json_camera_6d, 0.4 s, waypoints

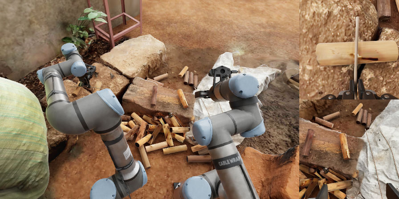R 275 -16 824, -3 9 100, 100 -1 3, 88. L -411 -90 1167, 6 58 81, -16 81 -57, 10. Camera 1100, 3 -57 -82
{"right": {"position": [0.275, -0.016, 0.824], "rotation": [-0.013, -0.996, 0.088, 1.000, -0.010, 0.029], "gripper": 0.088}, "left": {"position": [-0.411, -0.090, 1.167], "rotation": [0.986, 0.098, -0.138, -0.160, 0.807, -0.569], "gripper": 0.010}}

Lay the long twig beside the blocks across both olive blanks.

{"right": {"position": [0.275, -0.016, 0.824], "rotation": [-0.013, -0.996, 0.088, 1.000, -0.010, 0.029], "gripper": 0.088}, "left": {"position": [-0.411, -0.106, 1.144], "rotation": [0.986, 0.099, -0.137, -0.160, 0.807, -0.569], "gripper": 0.047}}
